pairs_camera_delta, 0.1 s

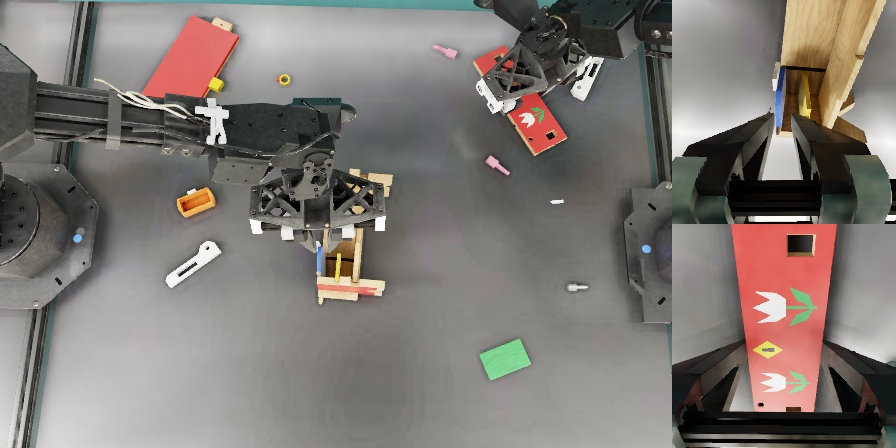R 271 -187 868, 2 25 97, 88 -46 10, 53. L -19 21 741, 2 48 88, 100 -2 0, 12. Camera 812, -1 -25 -97

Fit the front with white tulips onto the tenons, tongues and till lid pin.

R: position x=+0 y=-2 z=-5 rotation rx=+0.1 ry=-0.1 rz=+0.0 grip=-41 | L: position x=-1 y=+2 z=-2 rotation rx=+0.0 ry=-0.1 rz=+0.0 grip=+1
